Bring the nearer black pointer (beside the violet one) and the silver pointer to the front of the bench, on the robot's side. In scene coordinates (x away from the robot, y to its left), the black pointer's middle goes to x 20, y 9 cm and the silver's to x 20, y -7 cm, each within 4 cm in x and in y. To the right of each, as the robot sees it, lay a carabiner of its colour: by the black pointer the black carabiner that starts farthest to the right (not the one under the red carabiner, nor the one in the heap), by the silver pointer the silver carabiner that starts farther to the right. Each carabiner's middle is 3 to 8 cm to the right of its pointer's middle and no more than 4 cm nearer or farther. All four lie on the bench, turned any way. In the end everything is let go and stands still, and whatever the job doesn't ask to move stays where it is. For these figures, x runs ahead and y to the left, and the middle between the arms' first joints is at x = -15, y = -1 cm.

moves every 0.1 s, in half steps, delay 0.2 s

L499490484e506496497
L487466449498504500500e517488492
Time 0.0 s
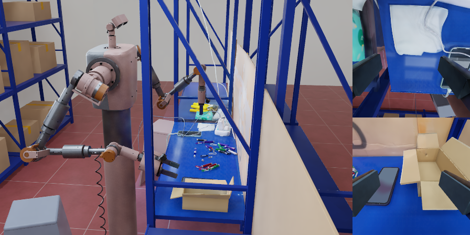C520 R498691591594534493491503400078e345669591 L536693796501600501493501400078e476673808

L476438418496508498500e533478489
L465428409498512498500e539472484
L461436423500514498500e537472485
L471458452502510498500e523482490
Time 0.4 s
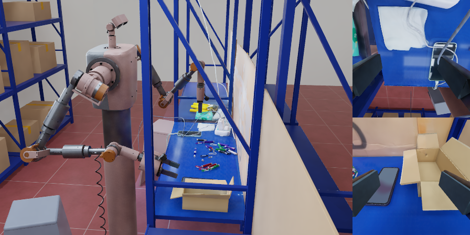C520 R498691591594534493491503400078e345669591 L532684784501600499490500400078e480670807

L488484481e510492495
L496500498
L498504500
L498504500
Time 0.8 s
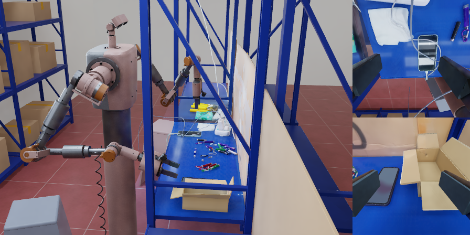C520 R498691591594534493491503400078e345669591 L528676776503600500484500401078e485666805

L498504500
L498504500
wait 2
L505508487e500500498
L516526454498502502500e503498492
L526552415498506502500e507496485
L530576389500510502500e508496479
L523596375500510504500e510494475
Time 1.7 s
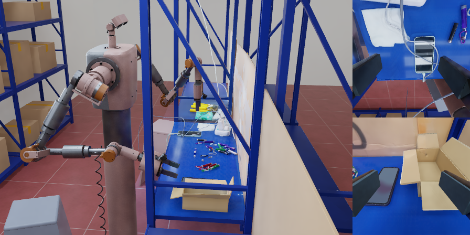C520 R498691591594534493491503400078e345669591 L530680769502600499484500401078e485666804

L511606378502508504500e510494475
L504602395502506502500e508494475
L499586422502506500500e506496479
L496554454e503498488
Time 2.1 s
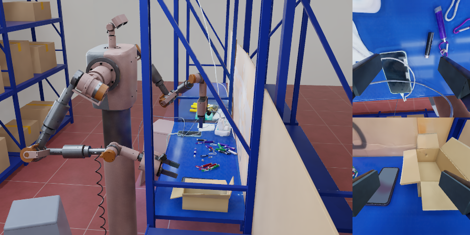C520 R498691591594534493491503400078e345669591 L534700744500600499478499402078e487665799

L496522482e501498494
L500504496
hold
hold
